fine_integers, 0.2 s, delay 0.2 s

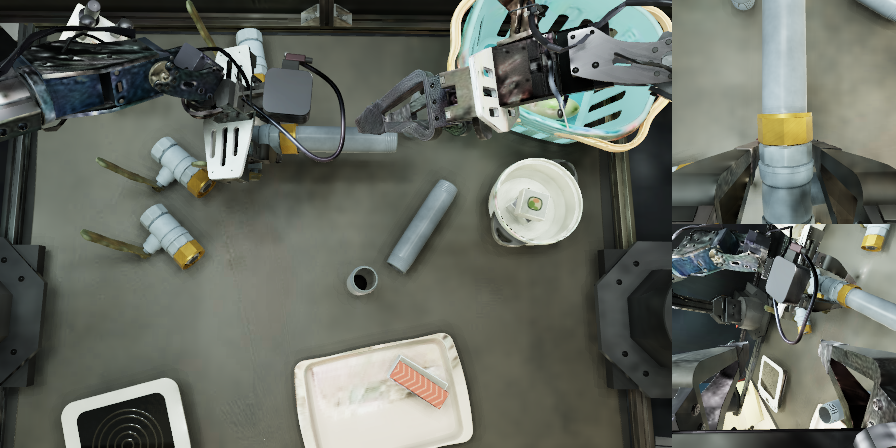R 179 -54 278, 0 85 -52, 31 -50 -81, 58. L 222 62 86, -3 -46 -89, -100 2 2, 37. Camera 15 -5 734, 15 -2 -99, 1 -100 2
17900,-5442,27818,-21006,-3300,-1865,5793,22247,6228,8578,19223,-19603,4514,3654

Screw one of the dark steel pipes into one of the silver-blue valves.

18284,-5265,28163,-19371,-9764,-5552,5914,22969,5579,4661,19864,-20475,3750,0
